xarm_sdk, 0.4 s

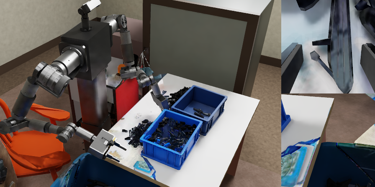R 380 -422 154, 94 -1 -33, -1 -100 0, 80. L 448 167 20, 27 17 -95, 72 -69 8, 43. Camera 874 -1473 1332, -28 78 -56, 94 34 0
right.set_servo_cartesian([380.0, -421.8, 154.1, 179.4, -70.6, 0.1])
right.set_gripper_position(850)
left.set_servo_cartesian([448.2, 167.5, 20.2, 175.2, -17.8, 47.6])
left.set_gripper_position(456)

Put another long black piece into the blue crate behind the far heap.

right.set_servo_cartesian([381.2, -422.5, 156.2, 179.4, -70.6, 0.1])
left.set_servo_cartesian([448.3, 167.3, 17.0, 175.1, -17.7, 47.9])
left.set_gripper_position(468)
